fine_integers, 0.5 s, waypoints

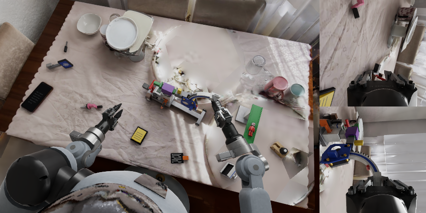R 484 -55 231, 67 74 -4, 6 0 100, 20. L 303 297 116, 87 3 -49, 46 29 84, 33. Camera 100 -12 1011, 31 16 -94, 46 -89 0
48422,-5462,23122,7506,18349,17892,1999,30304,29749,11626,12871,17679,7912,3297

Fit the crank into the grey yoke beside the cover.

48421,-5463,23113,7512,18356,17887,916,24100,45156,5817,10644,23240,8063,3264
